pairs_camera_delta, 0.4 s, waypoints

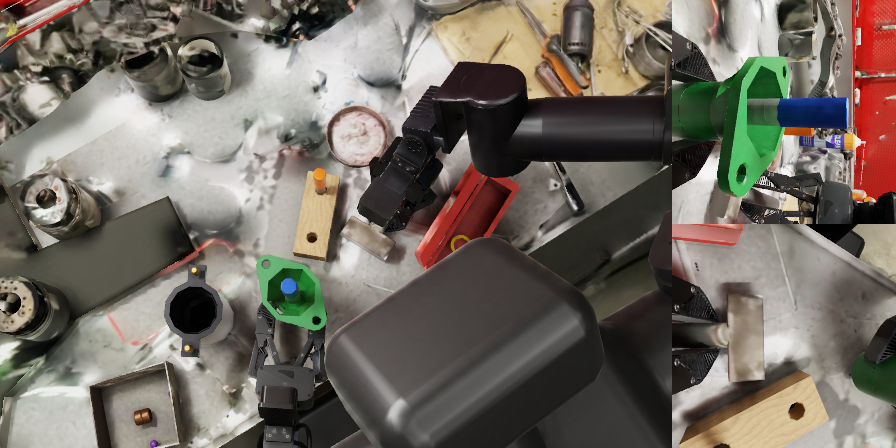R 74 -10 1211, -19 48 86, -83 -54 11, 24. L -62 107 1157, 6 -89 45, 100 6 -2, 50. Camera 1203, 0 -22 -98

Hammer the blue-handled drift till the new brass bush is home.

R: position x=-22 y=-13 z=-77 rotation rx=+3.5 ry=-14.4 rz=-1.0 grip=-24 | L: position x=+0 y=+0 z=+0 rotation rx=+0.0 ry=+0.0 rz=+0.0 grip=-43
